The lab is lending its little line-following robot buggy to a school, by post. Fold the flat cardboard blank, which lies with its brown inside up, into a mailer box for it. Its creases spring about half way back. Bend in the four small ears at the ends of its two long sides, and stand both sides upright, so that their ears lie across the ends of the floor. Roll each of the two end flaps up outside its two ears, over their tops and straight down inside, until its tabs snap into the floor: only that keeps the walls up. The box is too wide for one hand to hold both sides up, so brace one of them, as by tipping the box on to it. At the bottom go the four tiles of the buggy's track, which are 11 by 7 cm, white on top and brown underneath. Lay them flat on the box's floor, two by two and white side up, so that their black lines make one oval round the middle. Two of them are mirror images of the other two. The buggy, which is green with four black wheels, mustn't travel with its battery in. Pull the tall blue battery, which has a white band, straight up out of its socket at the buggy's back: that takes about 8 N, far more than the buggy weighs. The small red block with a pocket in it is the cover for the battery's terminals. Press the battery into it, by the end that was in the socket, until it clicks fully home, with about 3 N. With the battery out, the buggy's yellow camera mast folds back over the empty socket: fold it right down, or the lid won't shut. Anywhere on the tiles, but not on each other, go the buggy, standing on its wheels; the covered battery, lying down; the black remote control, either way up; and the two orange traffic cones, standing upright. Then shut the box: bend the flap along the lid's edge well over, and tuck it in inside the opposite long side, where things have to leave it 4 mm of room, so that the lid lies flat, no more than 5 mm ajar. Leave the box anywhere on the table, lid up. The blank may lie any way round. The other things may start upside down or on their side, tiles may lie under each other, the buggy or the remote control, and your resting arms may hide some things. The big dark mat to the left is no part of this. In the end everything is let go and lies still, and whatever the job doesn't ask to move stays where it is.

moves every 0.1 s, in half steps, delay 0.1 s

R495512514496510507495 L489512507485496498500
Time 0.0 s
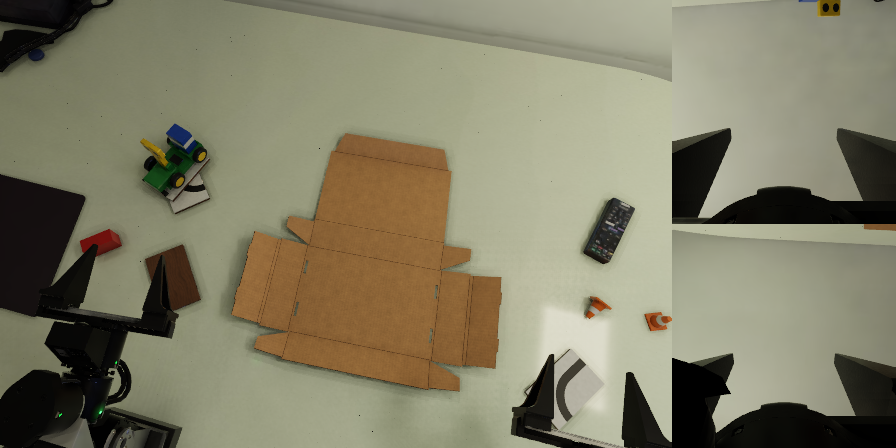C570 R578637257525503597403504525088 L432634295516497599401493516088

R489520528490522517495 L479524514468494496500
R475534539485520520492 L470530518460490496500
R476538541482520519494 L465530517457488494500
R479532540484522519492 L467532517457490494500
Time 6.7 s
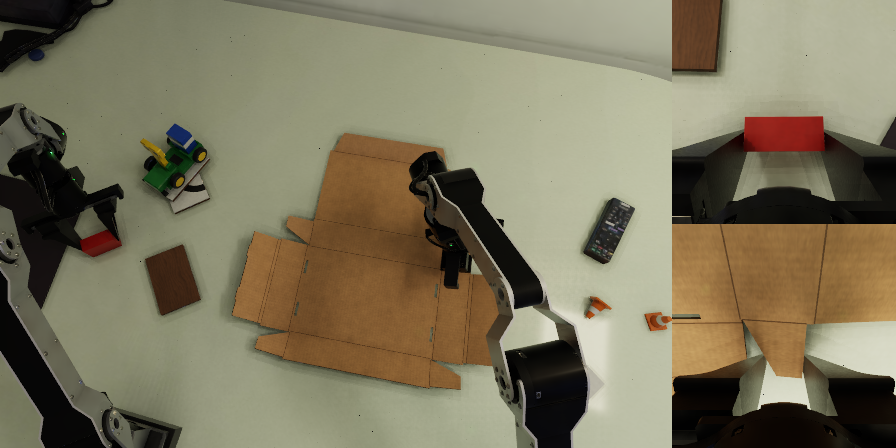C570 R559690307540591491522500598030 L392688314518588456408499460055

R500500500500500500489
R500498500500500500489
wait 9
R499500504500494500490 L501478504502500501490
R499500511500488500490 L500456508504500501490
R497498521500480500490 L499460511518500508490
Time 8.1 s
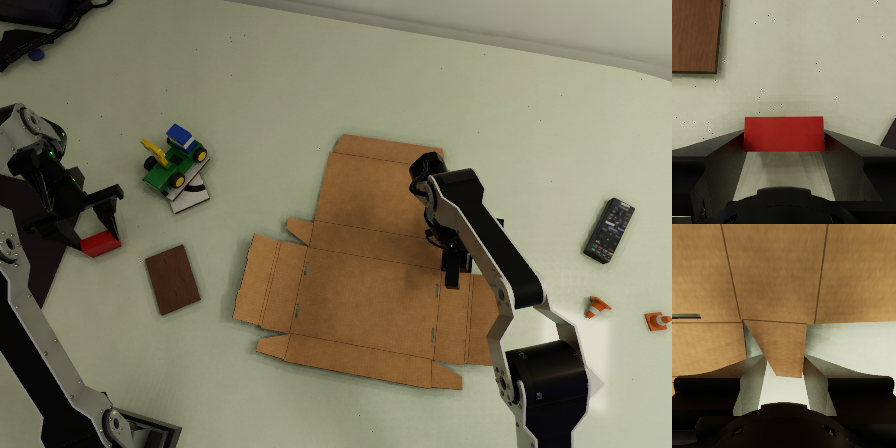C570 R559690307540591492519500598030 L393687314519587455408499460055

R495496530500476500490 L496470517537500515490
R490498540502470500490 L499478513542500518490
R485500545502464500490 L502478508540500519490
R477500545502462500490 L502480508540500519490
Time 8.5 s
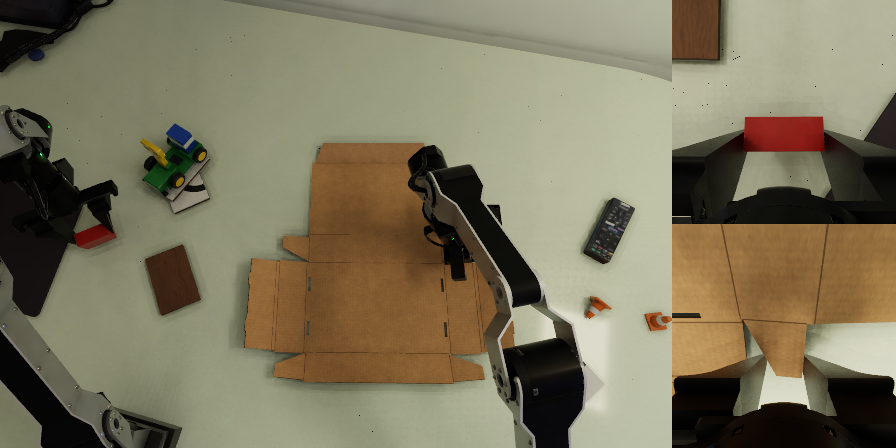C570 R558689312541591499500501600030 L391683317511596475408499460055

R475498546502462501490 L502480508539500517490
R470498545504462501490 L502482510539500517490
R470500543504462501490 L502482510540500519490
R465500540502462500490 L502484510540500519490
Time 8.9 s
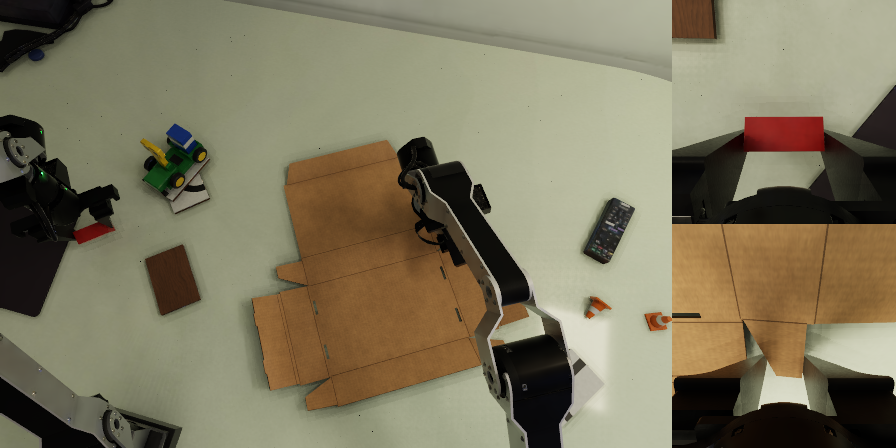C570 R554689320540591510473501596030 L391682319499600500408499460055

R462500537502462500490 L502486510539500517490
R456500536502462501490 L502488510539500517490
R453498535502462501490 L502490510539500517490
R451500533500462502490 L504492509539500517490
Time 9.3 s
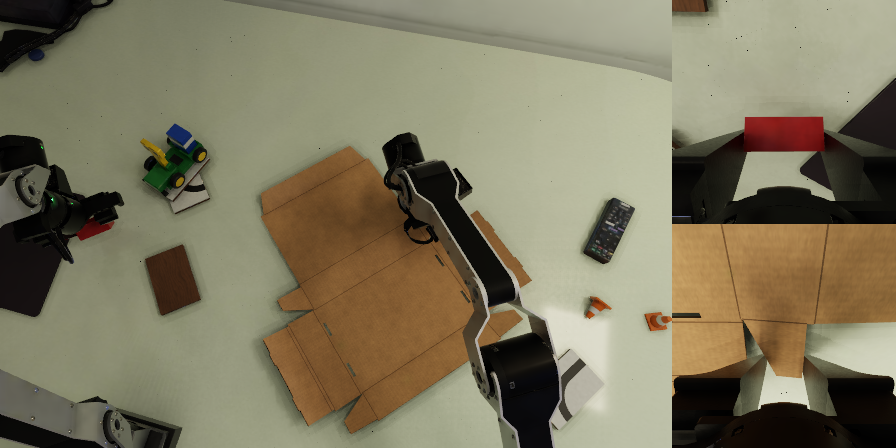C570 R547689327536591521448501585030 L391681322488596525408499460055

R448500532500462502490 L502494510539500517490
R445500528502462501490 L502496510539500517490
R445498527502462501490 L502498510537500517490
R441498521502462501490 L504502509537500517490
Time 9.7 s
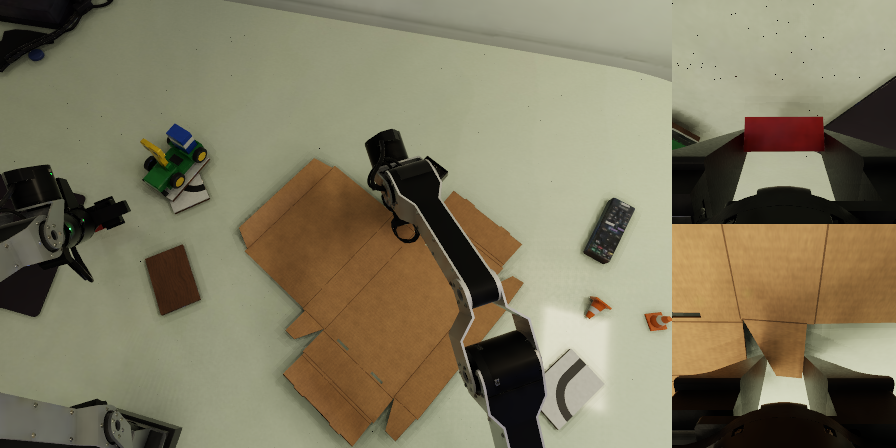C570 R537689332529591529427502568030 L391681325477584549409499459055

R441498521502462501490 L504504509537500515490
R439500518500462502490 L506508509537500515490
R438500516500462502490 L504514507537500515490
R439498512502462501490 L507524502533500514490
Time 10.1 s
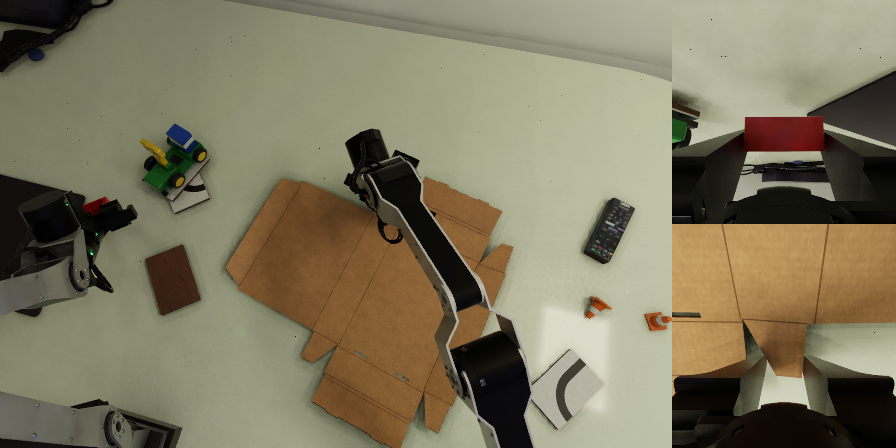C570 R527689335520592535411502546030 L390679329468563571409499459055

R438498508503462503490 L504528501531500515490
R437498504500462502490 L506524499517502508490
R438500501500462502490 L506522492
R435498498502462501490 L503508497
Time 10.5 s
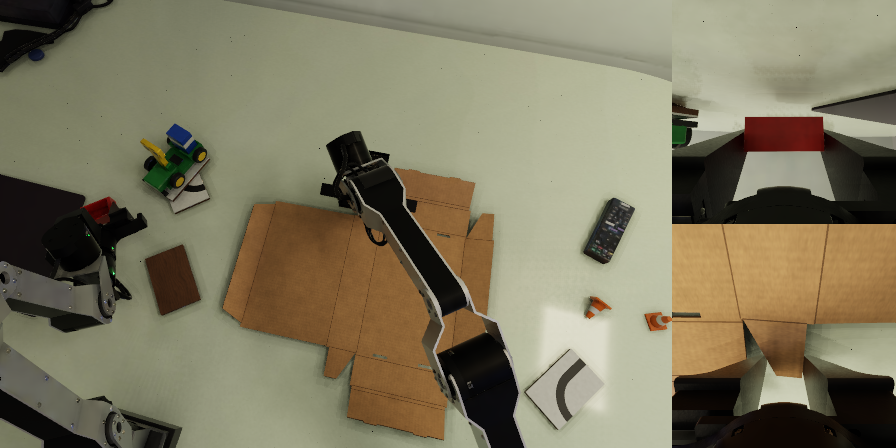C570 R515689336509592539402501520030 L391683330463548580409500458055

R437498496502462501490
R438500491500460502490
R442500490500460502490
R443498488500462502490
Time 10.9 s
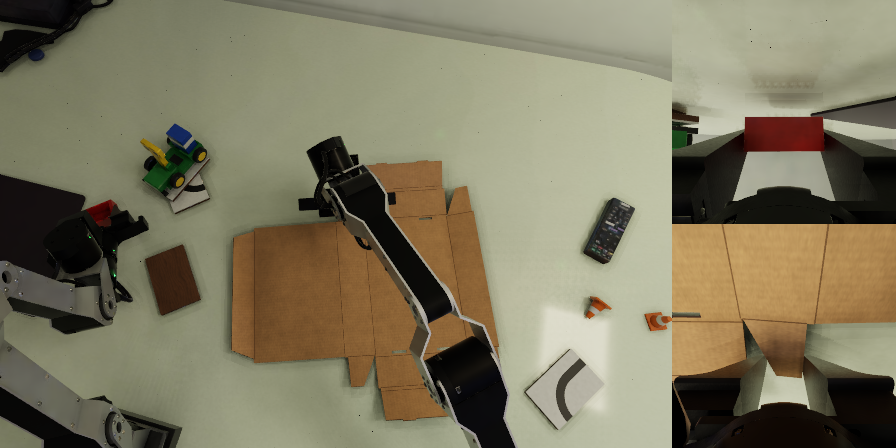C570 R504690334498592540400501492030 L391683329464548580409500458055

R443496486500462502490
R444496481502462501490
R446498481502462501490
R450500476500462502490
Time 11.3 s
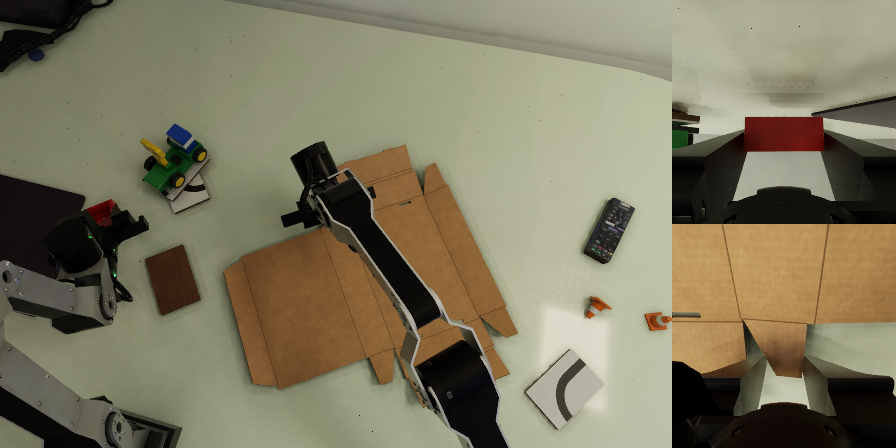C570 R493689331487591538406501466030 L391683329464548580409500459055

R454500473500462502490
R457498470500462500490
R457498468500462500490
R460498465500460502490
